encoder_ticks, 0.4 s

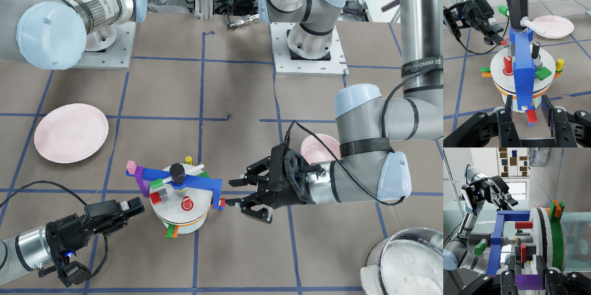R joints 80 -27 46 -20 -35 269, 645 -127 149, -43 90 0, 0 0 -100, 30. L joints -86 -120 -90 -78 39 -247, 621 75 170, -13 -79 -60, -99 17 -1, 40. Camera 876 14 801, -50 5 -86, 1 100 5
2961,1736,2574,1822,1645,5114,30,1068,680,1029,1164,2492,-764,40

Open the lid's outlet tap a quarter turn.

2970,1724,2597,1811,1654,5115,14,1068,680,1029,1164,2492,-764,40
